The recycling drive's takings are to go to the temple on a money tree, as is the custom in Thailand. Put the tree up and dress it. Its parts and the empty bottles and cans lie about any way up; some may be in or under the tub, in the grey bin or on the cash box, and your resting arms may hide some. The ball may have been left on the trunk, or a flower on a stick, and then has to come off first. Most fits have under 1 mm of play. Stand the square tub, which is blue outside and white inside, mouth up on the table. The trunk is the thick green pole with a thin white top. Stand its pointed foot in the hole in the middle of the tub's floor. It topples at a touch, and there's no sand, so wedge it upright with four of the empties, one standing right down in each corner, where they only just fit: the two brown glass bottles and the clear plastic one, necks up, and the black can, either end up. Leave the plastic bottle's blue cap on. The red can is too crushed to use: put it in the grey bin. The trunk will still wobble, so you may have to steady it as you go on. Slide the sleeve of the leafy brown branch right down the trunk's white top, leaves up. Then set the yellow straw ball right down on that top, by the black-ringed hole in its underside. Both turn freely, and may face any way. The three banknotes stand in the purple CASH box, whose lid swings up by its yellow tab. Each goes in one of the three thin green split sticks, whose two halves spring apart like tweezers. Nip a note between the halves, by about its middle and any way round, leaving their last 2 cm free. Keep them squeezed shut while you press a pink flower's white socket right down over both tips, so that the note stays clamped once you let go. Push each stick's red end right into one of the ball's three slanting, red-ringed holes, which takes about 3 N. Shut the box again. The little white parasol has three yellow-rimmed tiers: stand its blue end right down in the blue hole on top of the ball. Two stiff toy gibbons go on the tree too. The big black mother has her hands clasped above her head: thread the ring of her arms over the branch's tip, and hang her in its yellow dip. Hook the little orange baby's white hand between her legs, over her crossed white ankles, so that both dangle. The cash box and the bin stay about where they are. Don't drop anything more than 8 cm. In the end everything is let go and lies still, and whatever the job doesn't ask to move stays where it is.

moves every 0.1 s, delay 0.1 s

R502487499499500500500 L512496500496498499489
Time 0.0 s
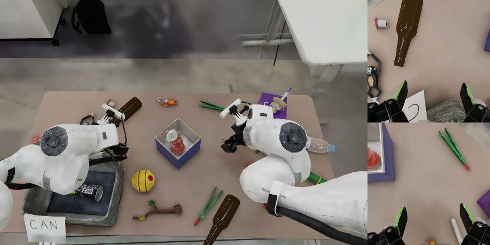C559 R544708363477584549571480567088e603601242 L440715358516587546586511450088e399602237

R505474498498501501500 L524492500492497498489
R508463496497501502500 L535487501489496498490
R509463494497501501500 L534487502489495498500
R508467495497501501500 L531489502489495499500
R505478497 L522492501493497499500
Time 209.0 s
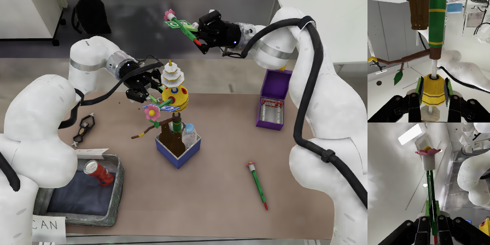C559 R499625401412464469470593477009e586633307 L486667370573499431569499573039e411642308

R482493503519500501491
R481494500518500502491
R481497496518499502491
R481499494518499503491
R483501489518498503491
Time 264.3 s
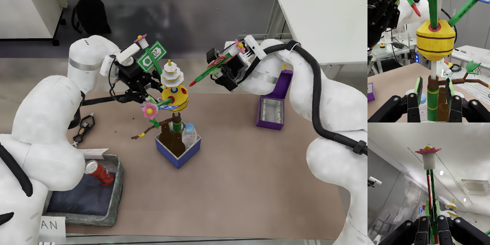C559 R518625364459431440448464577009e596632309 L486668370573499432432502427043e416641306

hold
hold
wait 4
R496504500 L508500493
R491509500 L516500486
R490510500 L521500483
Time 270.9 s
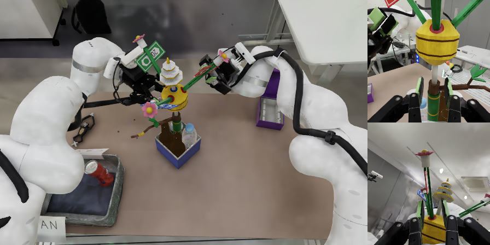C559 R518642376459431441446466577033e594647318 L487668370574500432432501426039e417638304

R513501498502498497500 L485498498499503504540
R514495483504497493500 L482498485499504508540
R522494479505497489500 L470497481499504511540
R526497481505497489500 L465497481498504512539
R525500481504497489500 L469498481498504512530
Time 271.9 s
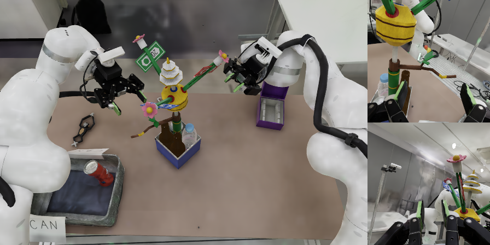C559 R537640364448455428430475567033e602636312 L462665357562518424428475435088e411631300

R524499484504497488500 L470500484499504513500
R521501487504497490500 L473501487499503511500
R523499489504498489500 L471499487500502512500
R525499489505498486500 L469500487499503515500
R522499491505499489500 L474500489500503512500
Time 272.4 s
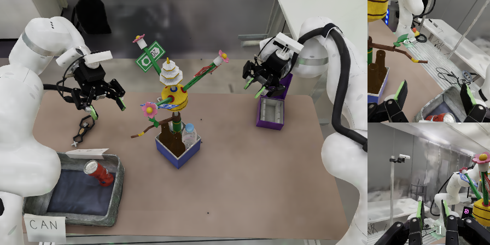C559 R548640358443471423423485562033e605629306 L448665351553529420432458439088e409627296

R523498492505499488500 L474500491500502512500
R524502492504499486500 L470502490500502515500
R520501494504499489500 L476501491500502511500
R522498496505500489500 L477500493501502512500
R524502497504499485500 L472503493500501516500
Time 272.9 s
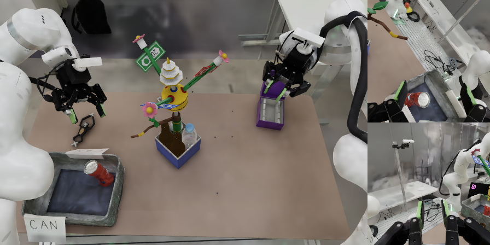C559 R560640354440492420420498560033e609624301 L434665346542540419443442442088e408623293

R531504498507500482500 L464504493502502519500
R532500499507501482500 L467502495503501518500
R528503502506502482500 L470506497503501519500
R527505505506502483500 L472509499503501519500
R526506508506502483500 L473509501504500518500
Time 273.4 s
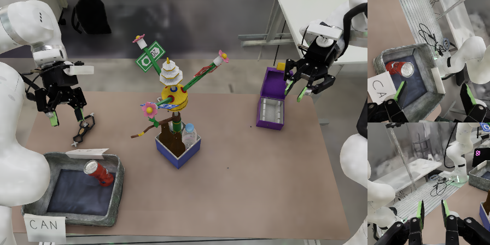C559 R575642355440522423424517563033e611623300 L416668344523555420465428440088e408620289

R526506510506503483500 L474509502504499518500
R524507513506504483500 L477510503504499518500
R523508514507504483500 L479512505505499518500
R522508517507505483500 L482514508506499518500
R521509518507505483500 L482514509507498517500
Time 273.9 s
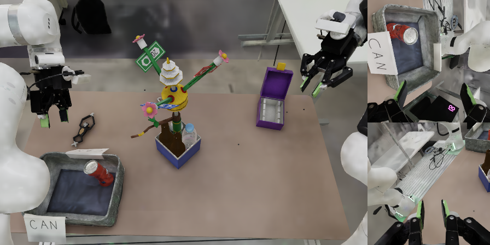C559 R588645362446550432438530572033e612624302 L405673347504567426491426433088e410618286

R519511521507506484500 L484516511507498517500
R518512522507506484500 L487517512507498517500
R516513525507507484500 L490519515508498517500
R516513526508507485500 L491521516508497516500
R514515528508508485500 L493523518509497516500
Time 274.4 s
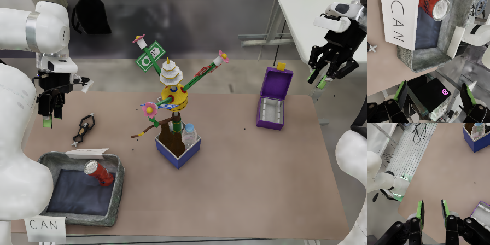C559 R597651375456573447457535583033e611627304 L398682354485575435516437424088e414618285

R512515528508508485500 L495524520509497516500
R509516530508508486500 L499525522510497516500
R508517531508509487500 L500526522510496515500
R506511520505506492500e499497497 L499517514506498508500
R504512519505505493500 L501517514506498507500
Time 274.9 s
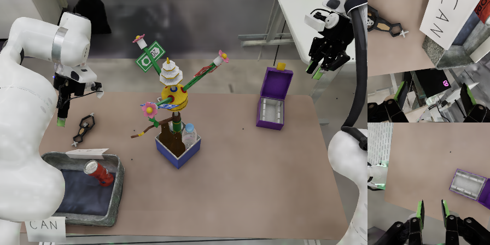C559 R601658388468587463476531592033e608627305 L397694364469578446533455417088e418619286

R504512525507507492500 L503520519509497510500
R503513523506506492500 L505521517508498510500
R500515521505506492500 L507523516506498509500
R502515525507507492500 L506521521508497509500
R502515525507507493500 L505521521508497509500
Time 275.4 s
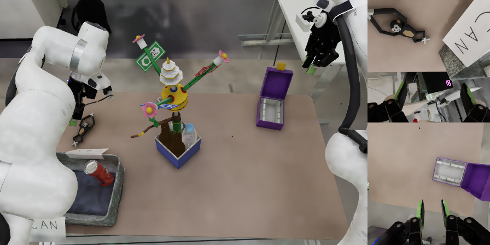C559 R603665402479595478492521598033e605626304 L399705374458579456544475414088e424624289

R499516524506507493500 L509524520508498509500
R499516527507507493500 L510524521509498508500
R498518528507507492500 L510524522509498508500
R497519529507507493500 L510523520507498507500
R497518530508507493500 L510520518507498506500
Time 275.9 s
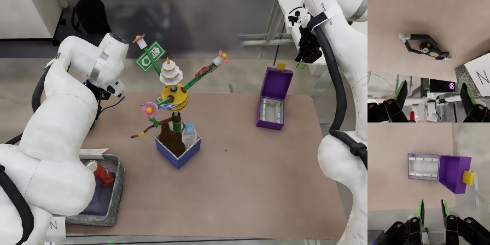C559 R601674417490599493507508599033e601627305 L405718384447578466549495413088e429631293

R497517528507507494500 L508516516506498505500
R498512516504504496500 L505510509504499503500
R498509513503503497500 L502505505
R500507514504504497500 L501502503501499501500
R497510515504504497500 L501502503
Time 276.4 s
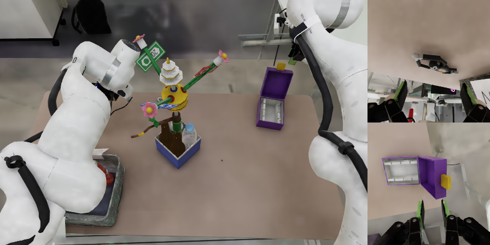C559 R600680427497600503515497599033e598629306 L407722389444577470550503414088e433636296

R497510512503503497500 L501504503501499501500
R499506508502502498500 L501503502
R500504506502502499500 L500502502
R500505506502502499500 L501502501501499501500
R500505506 L501503502
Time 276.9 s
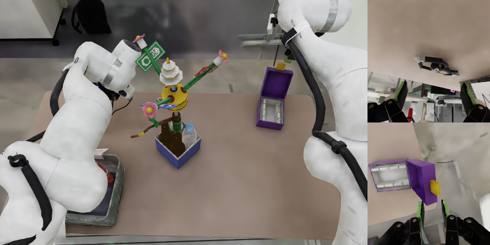C559 R599683432500600508519492598033e596630308 L408724390444577470551505414088e433637297

R499505506501502498500 L501502502
R499504507502502499500 L500501502
R500503504
hold
hold
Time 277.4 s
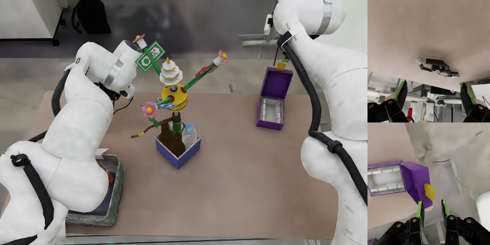C559 R598685434502600510521490597033e595631308 L408724391443577471551505414088e433638297

hold
hold
hold
hold
hold
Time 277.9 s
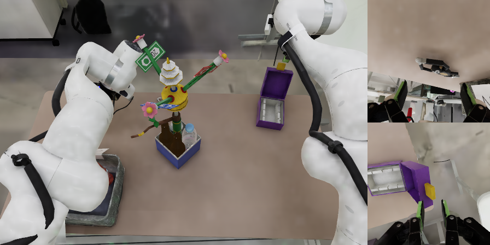C559 R598685434502600510521490597033e595631308 L408724391443577470551505414088e433637297

R499509502 L497502498503500497500
R499518503 L494504496505501493500
R500525503500499499500 L487511492506501489500
R500524503 L484517489506501489500
R500519502 L484524491504501494500
R501516502 L487525492502501498500
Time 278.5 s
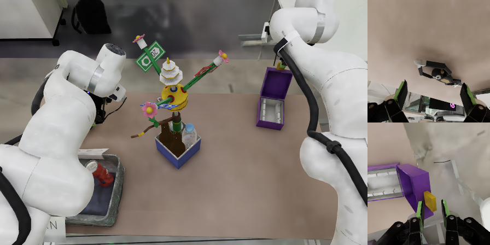C559 R598695435502600509520490597033e595630307 L402731387455586478552506415088e428629292

R499508493 L492519496
R496501484502500499500 L492514497
R493491472507500498500 L495507498500500500460
R493489466511500497500 L497503499500501500460
R495494475508500498500 L500500500500501500460
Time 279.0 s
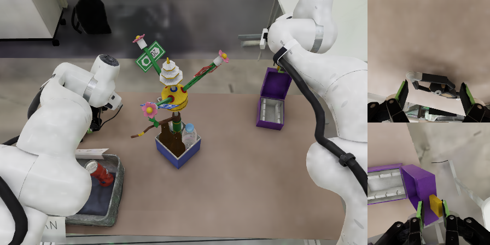C559 R596694427504598519520481596033e594621296 L399737386455587478552506415076e427628292

R496497475508500498500 L500500500500501500460
R497498476511500497500 L500500500500500500460
R495498475509500497500 L499500500500500500460
R494500470509500498500 L499500500500500500460
R497501476511501497500 L500500500500500500460
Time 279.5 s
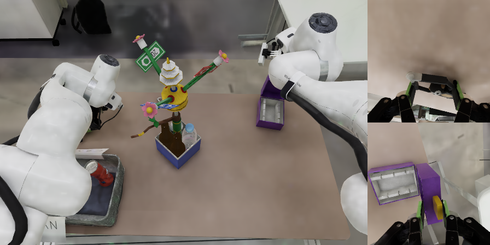C559 R594691414507594533519466592033e598607275 L399737386455587478552506415064e427628292

R496505477509500497500
R495506472509500498500
R497506476511501498500
R495509478509500498500
R495511475509500497500
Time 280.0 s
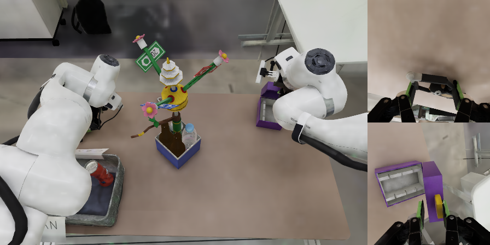C559 R591696400510586550517449584033e603603261 L399737386455586478552506414064e427628292

R497510480511501497500
R496512480510500497500
R498515480509500498500
R502505494506501498500
R497513489508500498500
